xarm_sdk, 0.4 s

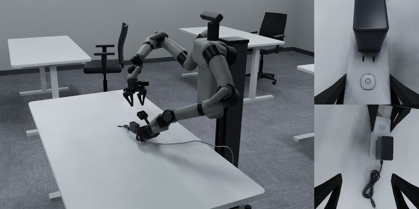R 383 -65 156, -4 50 -87, 92 35 16, 67. L 400 71 23, 24 -71 -66, -95 -32 1, 51. Camera 885 1715 826, -31 -89 -34, -95 33 0
right.set_servo_cartesian([383.2, -65.0, 155.8, 169.8, -28.3, 115.8])
right.set_gripper_position(634)
left.set_servo_cartesian([400.0, 70.5, 22.8, 179.2, -48.4, -70.5])
left.set_gripper_position(479)

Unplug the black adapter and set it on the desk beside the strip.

right.set_servo_cartesian([389.5, -29.5, 106.7, 180.4, -40.0, 102.3])
right.set_gripper_position(636)
left.set_servo_cartesian([378.4, 69.2, 18.7, 179.6, -48.3, -76.8])
left.set_gripper_position(104)
